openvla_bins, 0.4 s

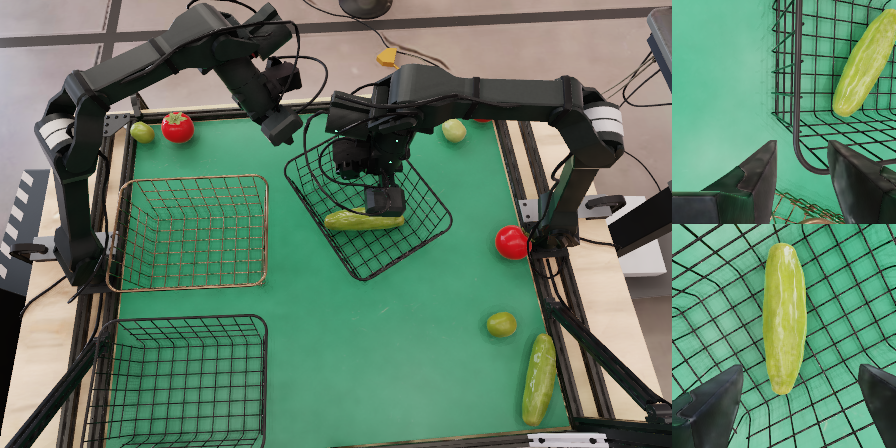R 67 -72 782, -13 39 91, -4 -92 39, 59. L -96 -164 813, 40 52 75, 50 56 -66, 25. Camera 867, -1 -37 -93

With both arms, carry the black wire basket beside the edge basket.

148 153 118 145 122 94 106 138 123 132 128 128 128 76
